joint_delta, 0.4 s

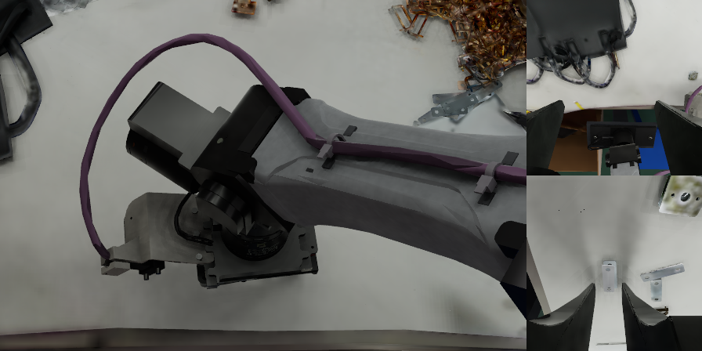R joints 57 107 67 -48 -5 -40, 172 -13 17, -6 7 -100, 99 13 -5, 25. L joints 12 86 110 -88 5 9, 270 305 306, 44 0 -90, 2 -100 1, 87. Camera 0 -2 703, 35 2 -94, 0 -100 -2

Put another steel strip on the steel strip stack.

R485476563426501461501
